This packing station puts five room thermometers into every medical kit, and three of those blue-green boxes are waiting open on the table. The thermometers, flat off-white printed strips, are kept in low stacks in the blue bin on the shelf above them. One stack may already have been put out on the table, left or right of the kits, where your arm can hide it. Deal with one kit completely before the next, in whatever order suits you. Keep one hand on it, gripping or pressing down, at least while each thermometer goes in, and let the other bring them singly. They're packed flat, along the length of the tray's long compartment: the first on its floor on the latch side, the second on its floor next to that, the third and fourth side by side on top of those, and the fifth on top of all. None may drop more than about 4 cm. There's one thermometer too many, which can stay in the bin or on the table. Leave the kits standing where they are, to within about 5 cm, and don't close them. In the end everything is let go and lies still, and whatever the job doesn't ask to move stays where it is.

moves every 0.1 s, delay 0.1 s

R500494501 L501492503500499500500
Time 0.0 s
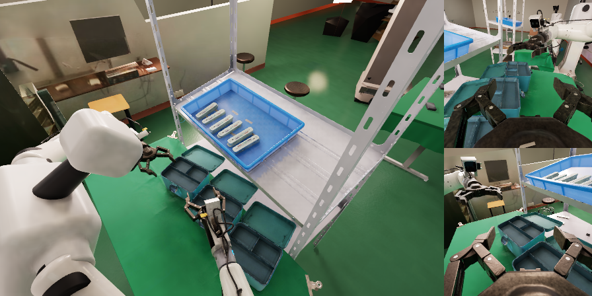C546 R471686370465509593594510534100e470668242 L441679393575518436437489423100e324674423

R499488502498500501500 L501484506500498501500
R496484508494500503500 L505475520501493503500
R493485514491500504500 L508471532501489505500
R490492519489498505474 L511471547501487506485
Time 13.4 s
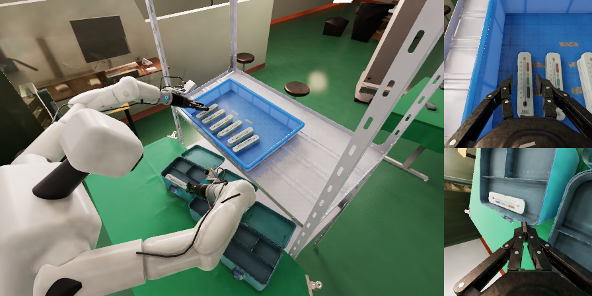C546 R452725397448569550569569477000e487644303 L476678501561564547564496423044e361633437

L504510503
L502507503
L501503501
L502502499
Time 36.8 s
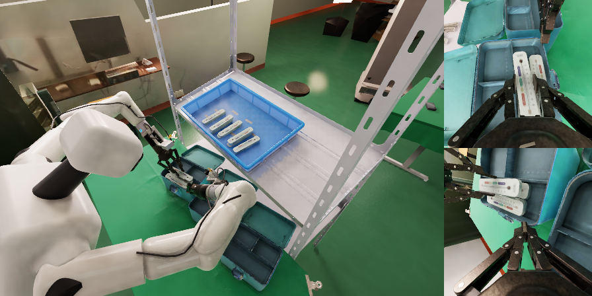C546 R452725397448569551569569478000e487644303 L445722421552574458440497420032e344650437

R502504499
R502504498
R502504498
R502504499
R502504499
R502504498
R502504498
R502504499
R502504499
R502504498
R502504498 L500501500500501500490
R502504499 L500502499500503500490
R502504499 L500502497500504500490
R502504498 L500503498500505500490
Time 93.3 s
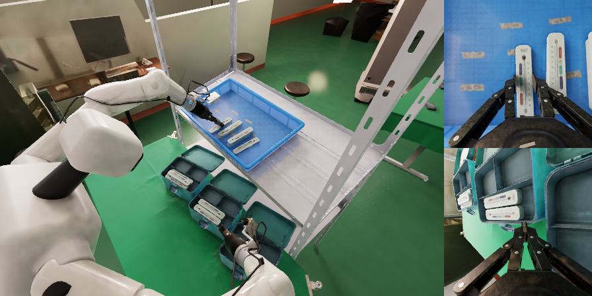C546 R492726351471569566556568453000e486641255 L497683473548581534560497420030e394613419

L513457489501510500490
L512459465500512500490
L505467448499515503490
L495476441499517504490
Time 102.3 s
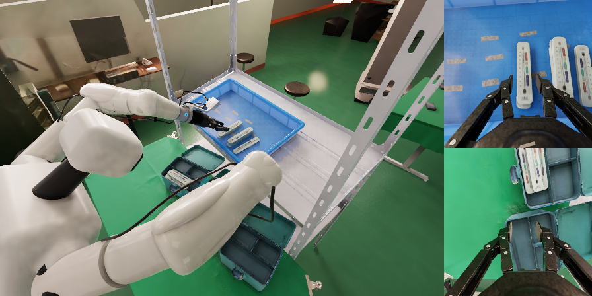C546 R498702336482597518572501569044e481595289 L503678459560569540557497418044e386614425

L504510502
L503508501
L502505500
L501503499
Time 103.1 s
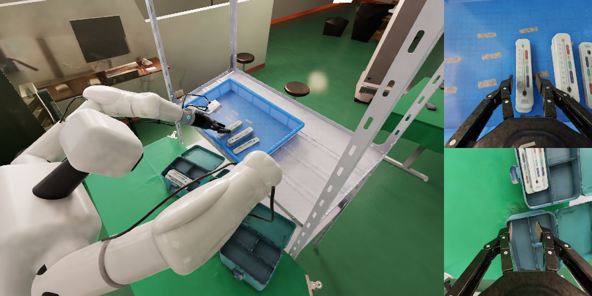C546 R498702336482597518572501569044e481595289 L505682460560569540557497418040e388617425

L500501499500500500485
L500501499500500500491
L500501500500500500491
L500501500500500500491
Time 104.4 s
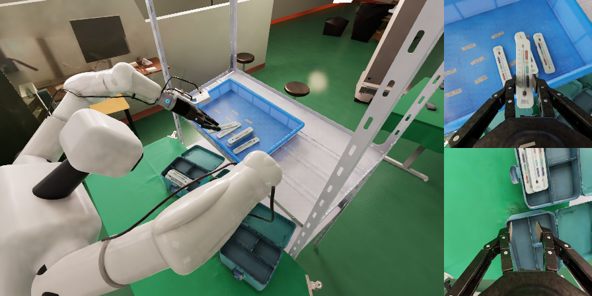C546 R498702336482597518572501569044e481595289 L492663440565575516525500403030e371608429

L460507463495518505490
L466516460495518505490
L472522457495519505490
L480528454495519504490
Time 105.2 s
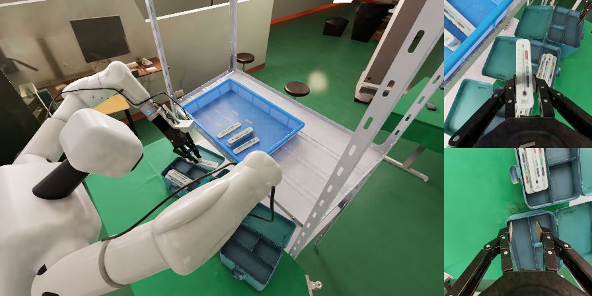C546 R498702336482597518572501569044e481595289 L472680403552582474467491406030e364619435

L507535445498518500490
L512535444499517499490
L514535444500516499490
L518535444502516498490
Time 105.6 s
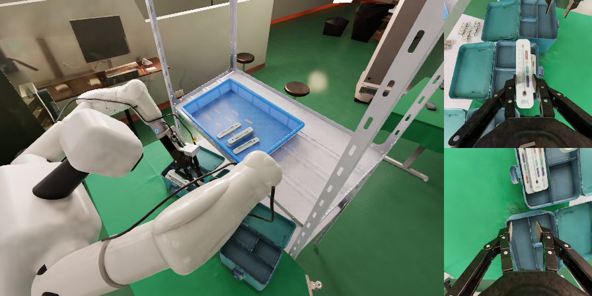C546 R498702336482597518572501569044e481595289 L476695382544581461445491417030e374629433

L521534444502515497490
L522527451502512497490
L521521459502509497490
L517512472501506497490
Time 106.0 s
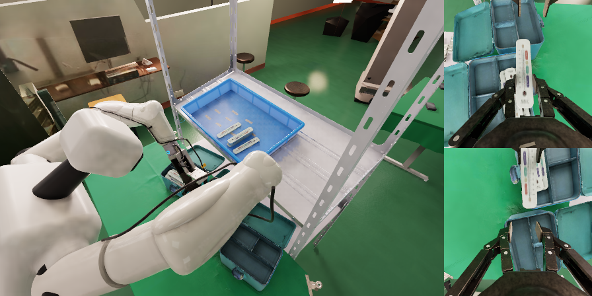C546 R498702336482597518572501569044e481595289 L484707362540581456430496429030e387637428

L511507482500503499490
L507503493
L503500497
hold
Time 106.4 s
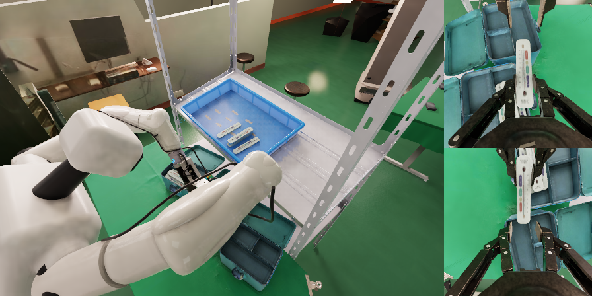C546 R498702336482597518572501569044e481595289 L487710355539580455427497432030e392639424

L501499502
L501499502
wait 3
R499504502
R498507503
R496513504
R496517505
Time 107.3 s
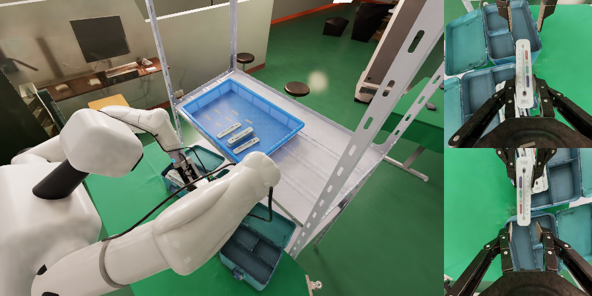C546 R498704338482597518572501569044e481596289 L488710356539580455427497432030e392639424

R496519505
R496519505
R496517504
R497515503
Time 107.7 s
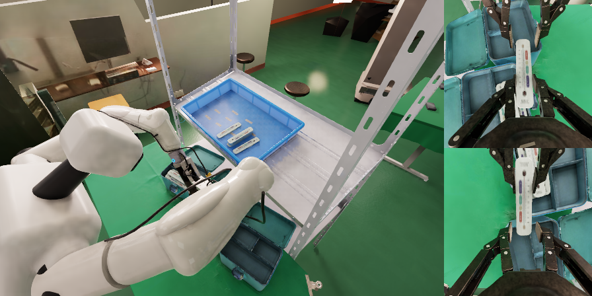C546 R496711340482597518572501569044e482597289 L488710356539580455427497432030e392639424

R499511501e500501505
R500508500e500500505
R500504500
R500503500
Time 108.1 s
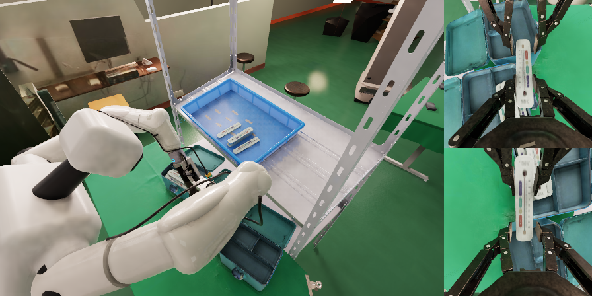C546 R495715341482597518572501569044e483598290 L488710356539580455427497432030e392639424

R500502499
hold
R500501499499500500477
R500501499499500500477
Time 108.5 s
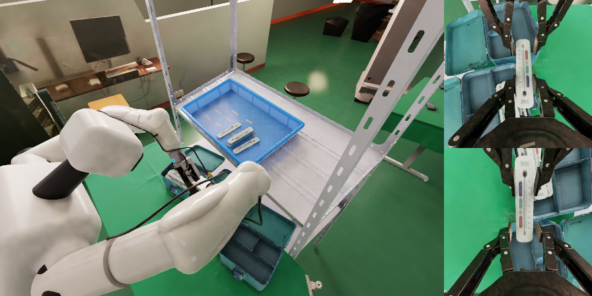C546 R495715341482597518572501569040e483598290 L488710356539580455427497432030e392639424

R500501499500500500484
R500501499500500500491
R500500499500500500491
R500500499500500500491
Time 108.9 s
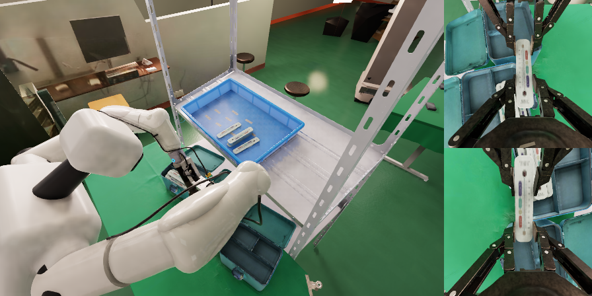C546 R495715341482597518572501569030e483598290 L487710356539580455427497432030e392639424

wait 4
L501500500500500500516
L501500500500500500516
L500500499500500500511
L499501498
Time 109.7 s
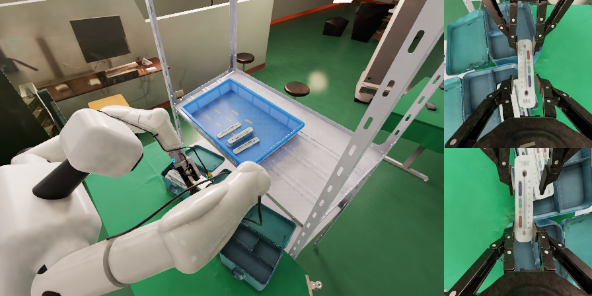C546 R495716341482597518572501569030e483598290 L488710356539580455427497432043e392639424

L499501499
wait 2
L499497499
L499494500
R506500494 L500492500
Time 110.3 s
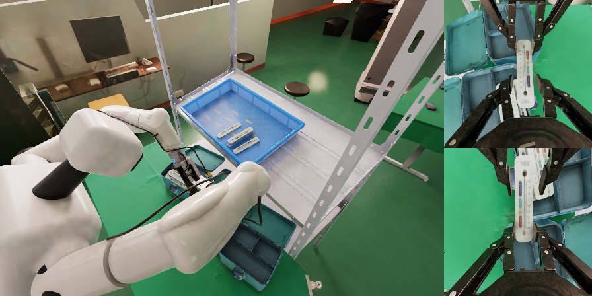C546 R495716341482597518572501569030e483598290 L488709356539580455427497432044e392639424

R511501488499499500490 L500493500
R521502476498497498490 L504495494499499501500
R528501467498495497490 L507497488497497502500
R536498457498495496490 L508498481492494505491
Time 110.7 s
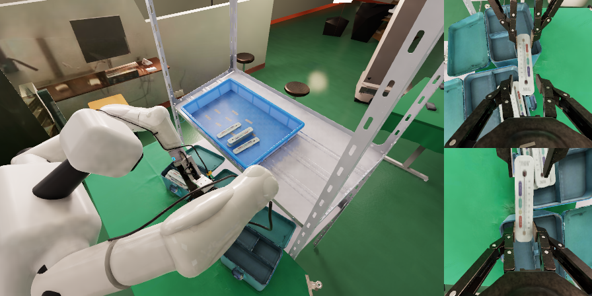C546 R502716334483597516569500573030e484600288 L489707354539580454428495431044e393637423

R539497452497495495490 L508499480489491507491
R539498450497495495490 L508500477485488509481
R538500450497494496490 L507499476483486510485
R531511459497496497490 L506500477483485511479e503507497
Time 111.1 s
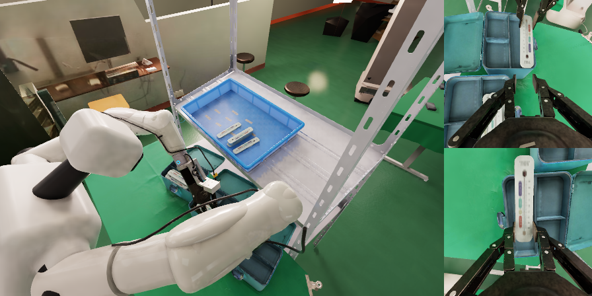C546 R518714315489599511560498580030e486604284 L492707347538575446442474423028e396640421

R522522470498498497490 L506500477483486511485e502507498
R511521484 L506502477483486511483
R504516492 L504504477483486511490
R500509498 L501506476483486511500
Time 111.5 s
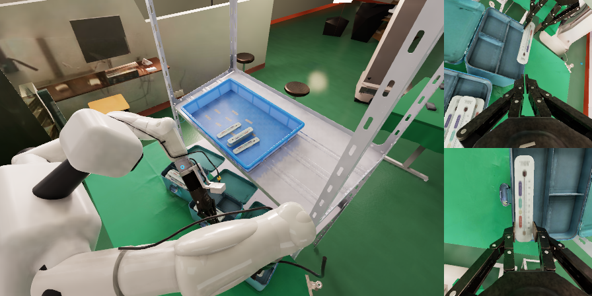C546 R526720304492599509558497582030e488609282 L495707339539568438463450422003e397643420

R499503499 L501508478483486511500
L501512482484486510500
L500514483484485510500
L499517487486488509500
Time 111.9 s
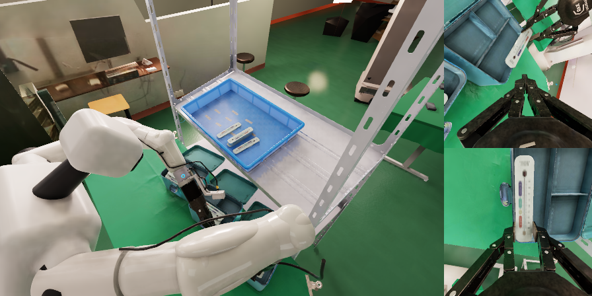C546 R526722304492599509558498582030e488610281 L496710329543557430492425434000e395652420

L500519490488490507500
L500518495492493505500
L498517497497497503500
L500509501
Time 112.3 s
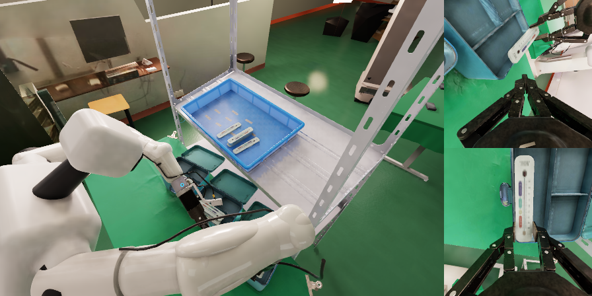C546 R526722304492599509558498582030e488610281 L496716325547551428506416445000e392660419

Re500499505 L500503501
Re500499505
hold
hold
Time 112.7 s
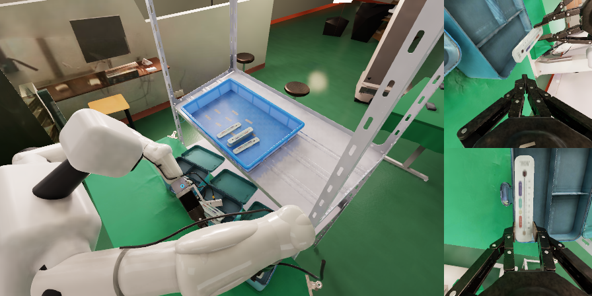C546 R526722304492599509558498582030e488610282 L496719325547551428508416446000e391661419

hold
hold
hold
hold
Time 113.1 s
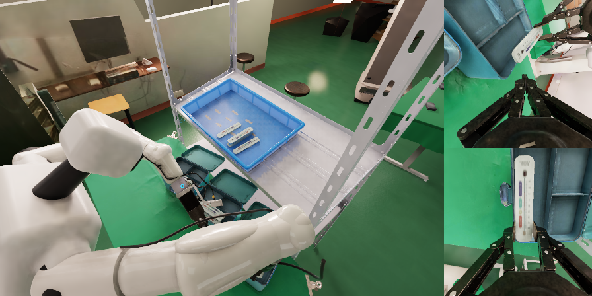C546 R526722304491599509558498582030e488610282 L496719325547551428508416446000e391661419

hold
R501501500 L501506500
L502512501
R501502500 L501515499
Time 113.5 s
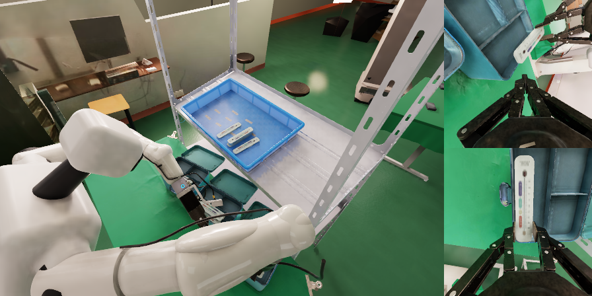C546 R527722304492599509558497582030e488610282 L496720326548551428508416446000e391662419

R502503500500499500490 L500515498
R501503500 L499512497
R500503501 L498510497
R500502501 L499507498
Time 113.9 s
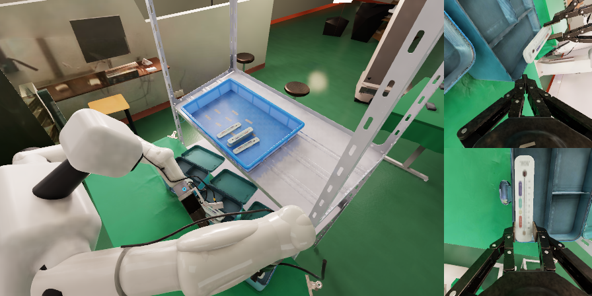C546 R527723303492599509557498582030e488611283 L497726326548551428508416446000e391666417

R500502501 L499506498
L498505499
L498505500
L498505500
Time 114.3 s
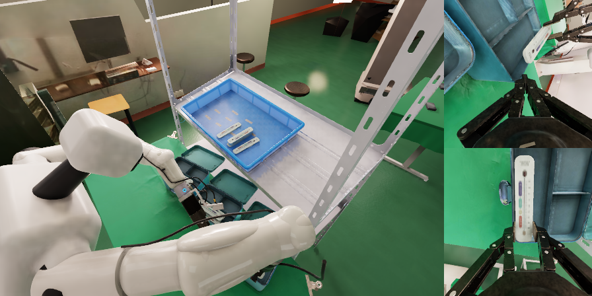C546 R527724303492599508557498582030e488611283 L497726326548550428508416447000e391667416

L498505500
L498505500
L498505500
L498504501
L497504501
L498504501
L498504501
L498504501
L498504501
L498504501
R500502501 L498504501
R500505501 L498504501
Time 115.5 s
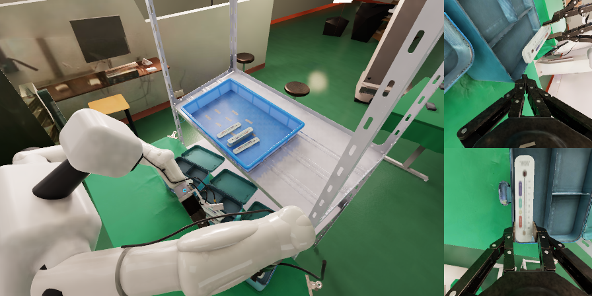C546 R527724304492599509557498582030e488611283 L497726325548550428508416447000e391667416

R499508501 L498504501
R499510500 L498504501
R499508499 L498504501
R499505499 L498504501
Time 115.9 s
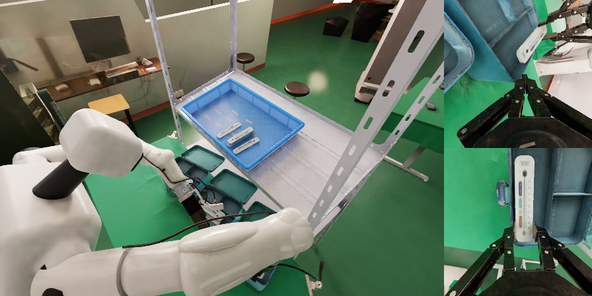C546 R527727304492599509557497582030e488612283 L497726325548550428508416447000e391667416

R499503500500500500515 L498504501
R499501500500500500515 L498504501
R500500499499500500511e500501504 L498504501
Re500502505 L498504501
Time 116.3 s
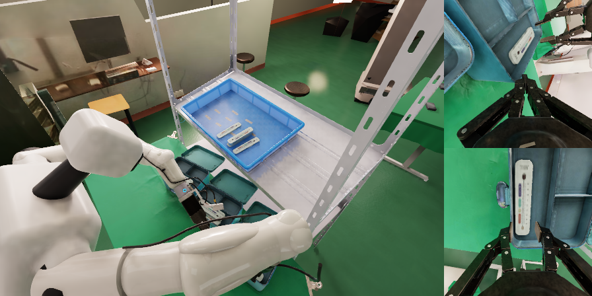C546 R527728304492599509557497582041e489613282 L497726325548550428508416447000e391667416

L498504501
L498504501
L498504501
R499494500 L498504501
R499488501 L498504501
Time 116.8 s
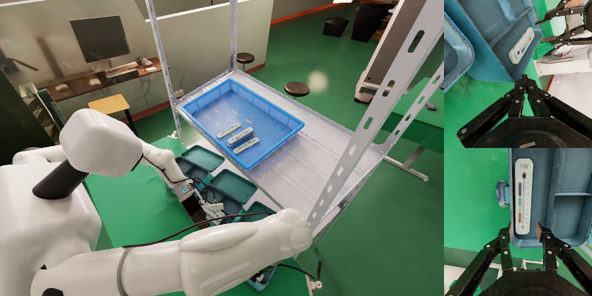C546 R527728304492599508557498582043e488612283 L497726325548550428508416447000e391667416

R499477503 L498504501
R498470504 L498504501
R493467512 L498496506
R487468518 L497489511501500501500
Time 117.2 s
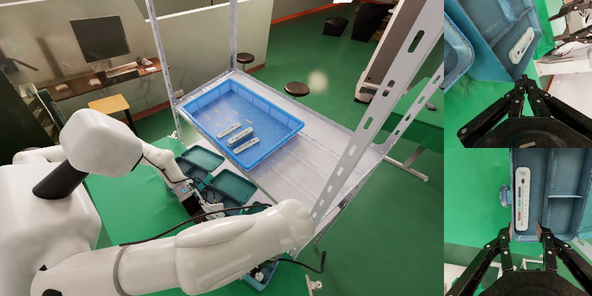C546 R526720305491599508557498582043e487609284 L497726325548550428508416447000e391667416

R486489518 L499476526505499501514
R488511513 L502463537508498500508
R493516505 L504453550511497499514
R499510501 L502453557513497501509
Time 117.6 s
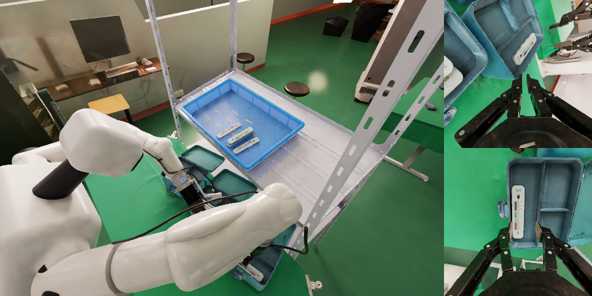C546 R520715312491599508557498582043e485602284 L495720334547556432511419442009e390657421

R502505499 L503452560514495501517
R501502498 L504452558514494500512
R501501499 L502455557515494499517
L502455558514493500512
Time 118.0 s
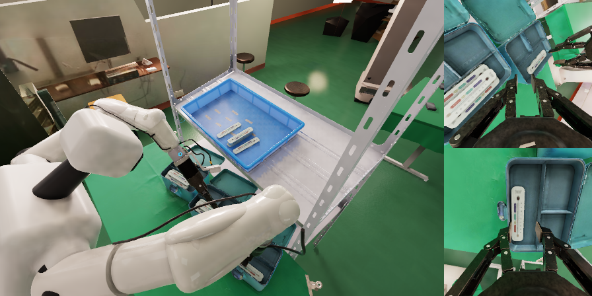C546 R520718313492599508556498583043e485602284 L495702361549571450520434427028e388630427

L502456557515492499514
L503457557514491498508
L502460556515493497505
L502462559515491497500
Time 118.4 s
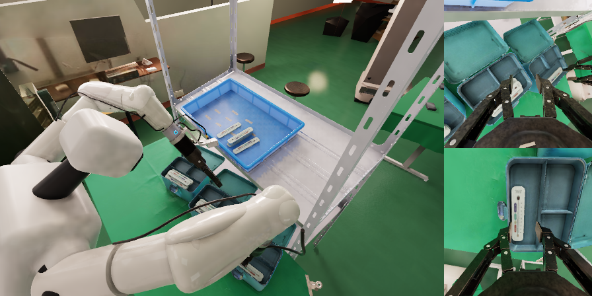C546 R520718313492599508557498582043e485602284 L495687385554579472530451418043e384612425

L503464558515491496500
Re499497505 L504465558515492496500
Re498497505 L504470559515492496500
R500498502 L506472560515492495500
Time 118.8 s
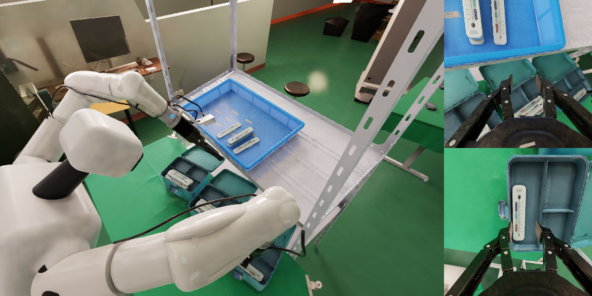C546 R520718312492599508557498582043e485602284 L495676408559581494538466414044e380602423

L507479559515493496500
L509484560514492496500
L510494560514493497500
L512502558514494498500e511514502
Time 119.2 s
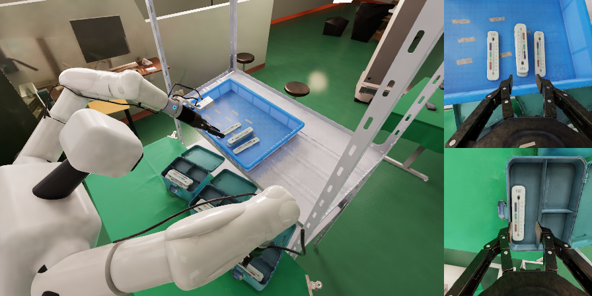C546 R520718312492599508557498582043e485601284 L497668436562576520549483415044e378598421

L510515545511494499500e514521504
L508525531508496500500
L505524513505499500500
L504518500
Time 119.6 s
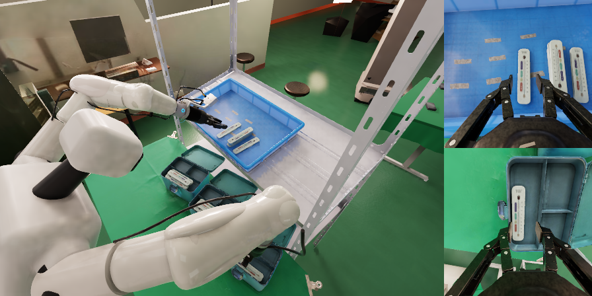C546 R520718312492599508557498582043e485601285 L500674459560570540558497418044e383605423

L505508494
L503502496
L503498495
L502498495
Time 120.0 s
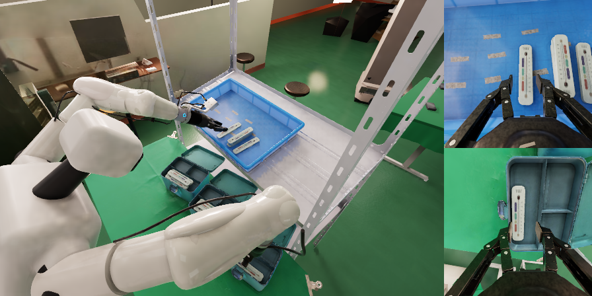C546 R520718312492599508557498582043e484601285 L501678459560569541558498418044e384608423

L502498495
L502498495
L502498496
L502498497
L501499498
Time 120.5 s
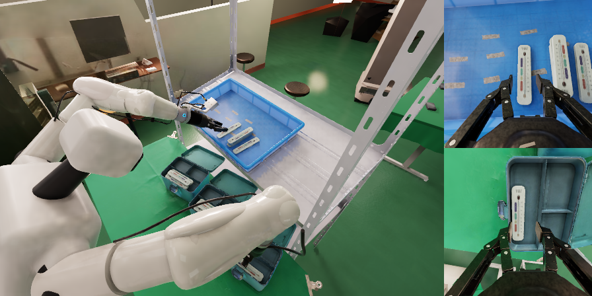C546 R520718312492599508557498582043e484601285 L501678458560569540557497418044e384608423

hold
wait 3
L501502501
L502505501500501501500
L502511502499501502500
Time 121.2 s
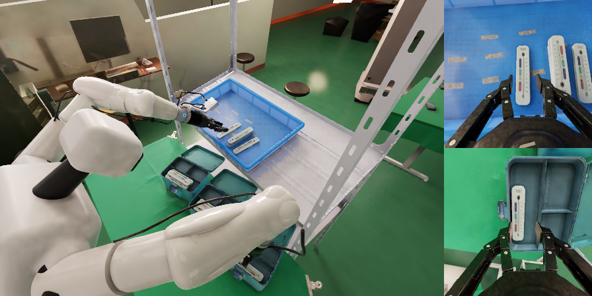C546 R520718312492599508557498582043e484601285 L502678458561569539557497418044e384608423

L502514502499501502500
L503515501499502502500
L502515501
L501512502
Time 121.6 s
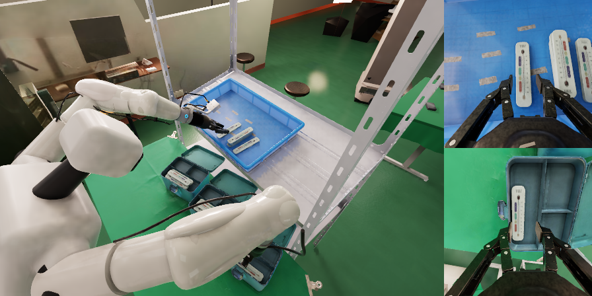C546 R520718312492599508557498582043e484601285 L503682459560571537555498416044e385610424

L500510502500500501500e503511502
L500506502e502510502
L498506502
L498503503
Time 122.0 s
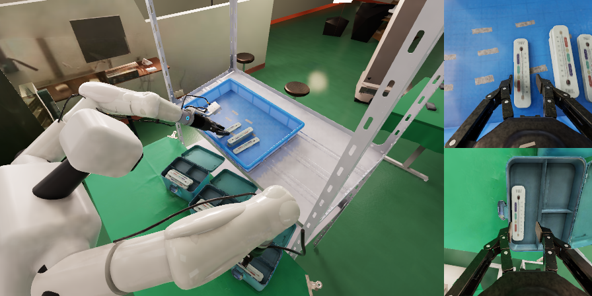C546 R520718312492599508557498582043e484601285 L504685458560571537554498416044e386613425

L498501502
L498501502500500501476
L499502501500500501476
L500501501499500500485
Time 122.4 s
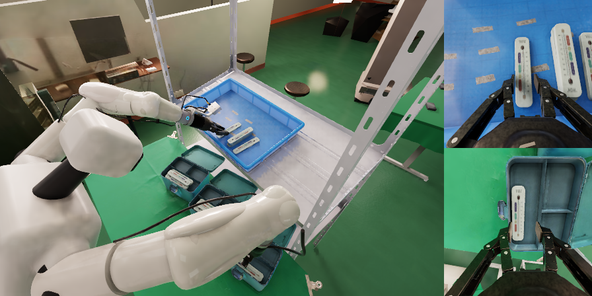C546 R520718312492599508557498582043e484601285 L503685459559571537554498416036e386613425

L500500500500500500491
L500500500500500500491
L499501500500500501491
L499492498500501501490
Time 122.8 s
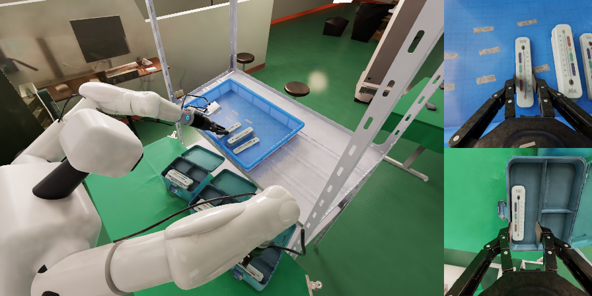C546 R520718312492599508557498582043e484601285 L503685459559572537555498416030e386613425

L499483497500503500490
L504466490500508500490
L505457485500512501490
L505456468499515500490
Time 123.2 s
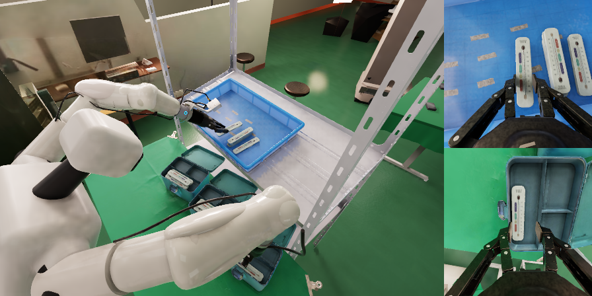C546 R520718312492599508557498582043e484601285 L504677455561573531546500411030e384609424

L501463453499517501490
R499495501 L492475445499518502490
R499490502 L486483442499518502490e485497506
R494481507501502502500 L479495443499518503490e484504509
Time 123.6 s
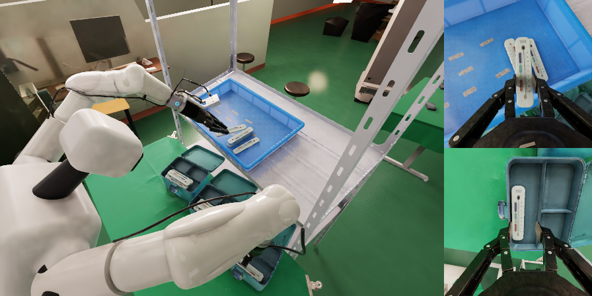C546 R520717312492599508557498582043e484601285 L504665438565574517524501403030e380604424

R490475511502503503500 L477503444499519503490
R485472519503504503500 L475513446498519504490
R481471522502505504500 L476517448498519505490
R479471525502504504500 L477526450498520505490
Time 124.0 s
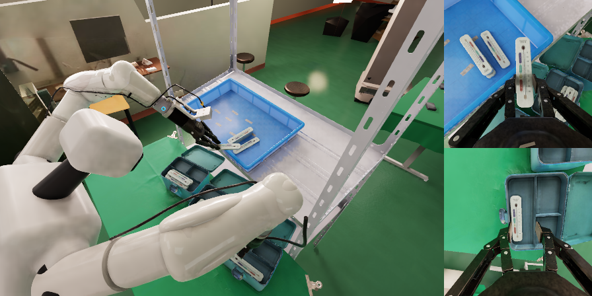C546 R516708316489599511561498580043e483598287 L495665414563577497495501400030e374606427

R478473526503504504500 L479531451497520505490
R476477528503504504500 L479539455497519505490
R475481529503505504500 L481541456497519504490
R473491530502504504500 L483545456497520503490
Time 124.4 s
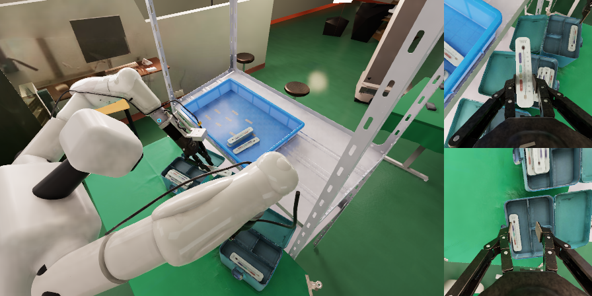C546 R507697327484598515566499575043e480595292 L486677394554581478465498406030e375613430

R472499530502504504500e493491508 L486546456498519502490
R478509524502503504500 L492548454499518501490
R486517515501502503500 L497548451500518500490
R492517506 L504540456500514500490
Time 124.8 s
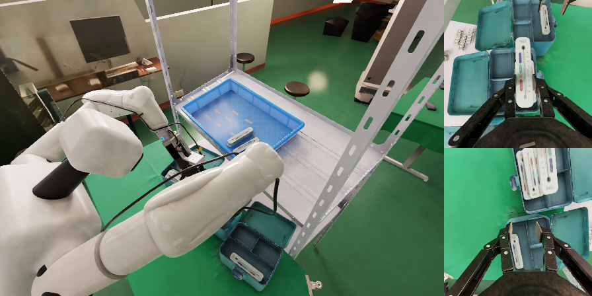C546 R497697340480596520571500570043e478591294 L480698374543582462437497422030e381627430

R495512502 L510532462500511500490
R499506500 L512518472500507499490
R499503499 L509511480500504500490
L506503491
